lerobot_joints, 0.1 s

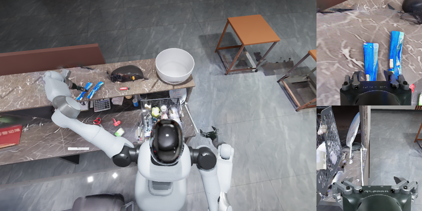R joints -120 72 72 134 20 -33 -37, 306 -351 155, 79 20 -58, 25 -97 1, 102. L joints 95 45 -4 -59 -101 24 61, 506 637 358, 39 -13 -91, -30 -95 0, 58. Camera -173 28 1382, 48 2 -88, 4 -100 0
{"right_j1.pos": -119.7, "right_j2.pos": 72.2, "right_j3.pos": 71.5, "right_j4.pos": 134.2, "right_j5.pos": 20.0, "right_j6.pos": -32.7, "right_j7.pos": -37.1, "right_grip.pos": 100, "left_j1.pos": 94.7, "left_j2.pos": 45.2, "left_j3.pos": -4.1, "left_j4.pos": -58.9, "left_j5.pos": -101.3, "left_j6.pos": 23.6, "left_j7.pos": 60.9, "left_grip.pos": 57}

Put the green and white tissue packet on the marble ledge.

{"right_j1.pos": -119.7, "right_j2.pos": 72.2, "right_j3.pos": 71.5, "right_j4.pos": 134.2, "right_j5.pos": 20.0, "right_j6.pos": -32.7, "right_j7.pos": -37.1, "right_grip.pos": 100, "left_j1.pos": 83.3, "left_j2.pos": 48.1, "left_j3.pos": 2.3, "left_j4.pos": -68.6, "left_j5.pos": -99.6, "left_j6.pos": 23.4, "left_j7.pos": 59.3, "left_grip.pos": 58}
